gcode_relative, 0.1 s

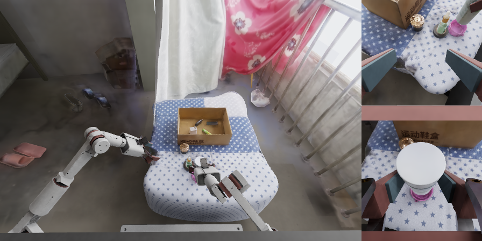R 487 -85 115, 67 6 -74, 9 -100 -1, 48. L 540 124 143, 27 -52 -81, -88 -47 0, 77. Base. Camera 115 0 848, 66 0 -75, -1 -100 0

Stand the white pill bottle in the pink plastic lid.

T1 G91 G1 X-0.2 Y0.0 Z-3.0 A0.0 B0.0 C0.0 S42.0
T2 G91 G1 X0.0 Y0.0 Z0.0 A0.0 B0.0 C0.0 S78.2
